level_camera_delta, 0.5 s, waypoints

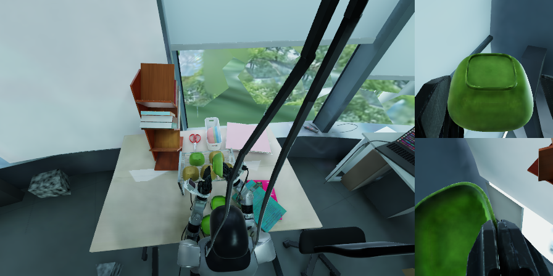R 52 656 443, -56 -74 38, -38 63 68, 4. L -4 645 390, 26 -84 49, 4 -49 -87, 69. Camera 1021, -1 74 67, 100 1 0

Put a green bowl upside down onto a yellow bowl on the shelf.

R501500500499500500496 L512463524501505507501
